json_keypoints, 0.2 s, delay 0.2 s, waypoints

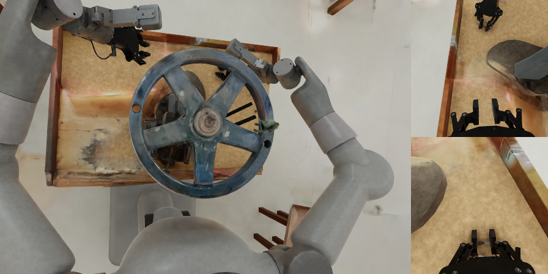R 544 -188 14, 24 54 -81, 91 -42 -1, 18. L 538 87 175, 6 -65 -75, -100 -10 0, 20. Camera 273 109 868, 4 -27 -96, -1 -96 27
{"right": {"points": [515.9, -252.2, 111.6, 527.1, -179.9, 14.6, 561.7, -195.7, 14.3]}, "left": {"points": [530.6, 165.4, 265.4, 518.2, 85.1, 174.9, 558.3, 89.0, 174.9]}}

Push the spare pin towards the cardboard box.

{"right": {"points": [506.2, -277.1, 111.8, 516.4, -204.8, 14.5, 552.0, -220.6, 14.3]}, "left": {"points": [530.3, 166.0, 265.3, 517.9, 85.6, 174.7, 558.6, 89.7, 174.8]}}
